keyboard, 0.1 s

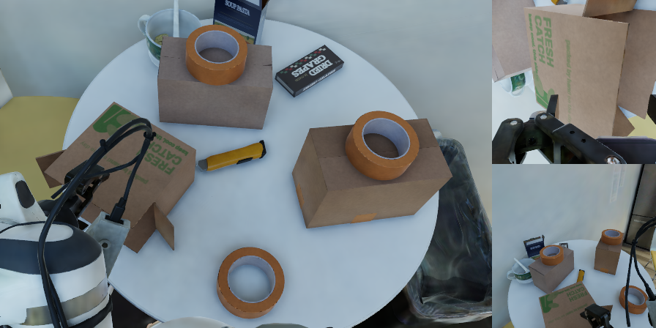R -151 686 333, 23 68 70, -36 73 -59, 87. Camera 824, 10 85 51, 99 -12 0

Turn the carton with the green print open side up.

> a1 f7 w8 q1 j1
